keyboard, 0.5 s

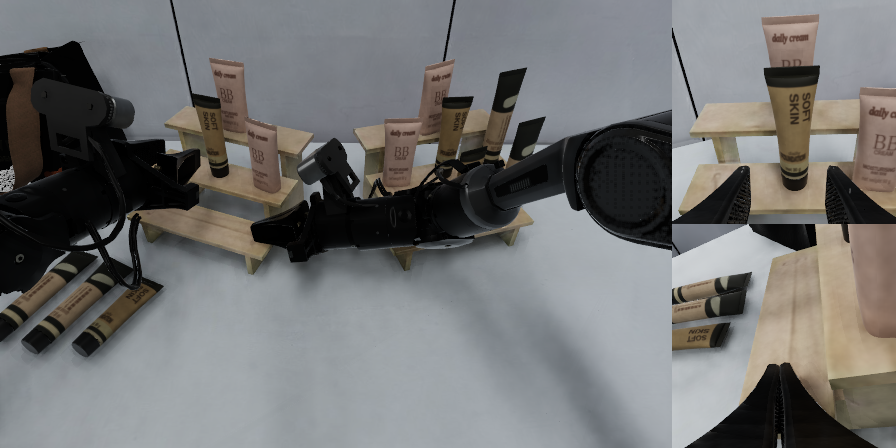R -85 384 405, -94 29 16, 25 31 92, 0. L -174 287 423, 33 24 91, 94 4 -35, 39. Camera 439, 1 68 74, 100 -1 0

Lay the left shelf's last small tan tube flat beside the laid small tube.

L> d1 f2 w1
